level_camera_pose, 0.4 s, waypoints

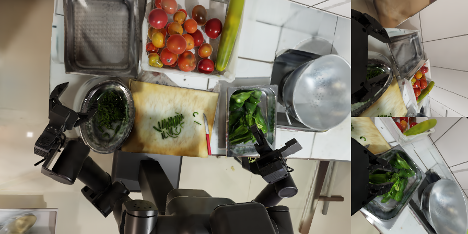R 635 944 -183, 22 84 50, 72 21 -66, 42. L -105 922 1, 42 59 69, 86 -2 -51, 103. Camera 1195, 25 96 -12, 97 -25 0
R659736204522584550572521434042 L474731250542559569586498449103

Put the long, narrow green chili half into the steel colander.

R654739191507599511552506415042
